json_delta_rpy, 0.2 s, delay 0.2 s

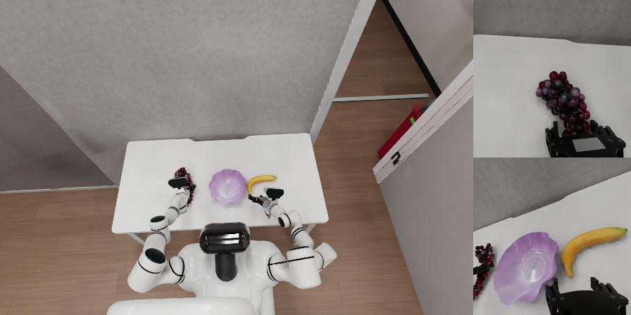R 422 -140 84, 61 36 -70, 8 -91 -40, 63. L 524 254 17, 64 6 -76, 14 -99 4, 63. Camera -126 -43 1468, 50 0 -87, -2 -100 -1

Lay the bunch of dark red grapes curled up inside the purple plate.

{"left": {"position": {"x": -0.2, "y": -0.9, "z": 0.2}}}
